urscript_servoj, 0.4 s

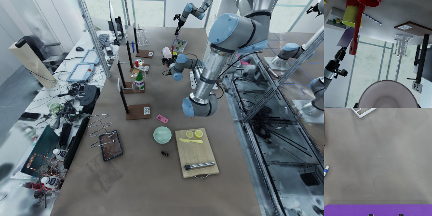R joints 31 -137 127 -39 90 85, 279 -634 176, 33 -11 -94, -30 -95 1, 37. L joints -21 -122 -109 9 88 337, 379 -41 257, 27 -96 -2, 95 27 -18, 76. Camera 403 1107 996, 1 -59 -80, -100 -4 2
servoj([0.5369, -2.3953, 2.2188, -0.6743, 1.5695, 1.4785]) # right
rq_move(147) # right
servoj([-0.3622, -2.1232, -1.9098, 0.1531, 1.5366, 5.8832]) # left
rq_move(33) # left

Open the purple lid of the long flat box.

servoj([0.9796, -2.1415, 2.1548, -1.0067, 2.0662, 1.0953]) # right
rq_move(255) # right
rq_move(149) # left
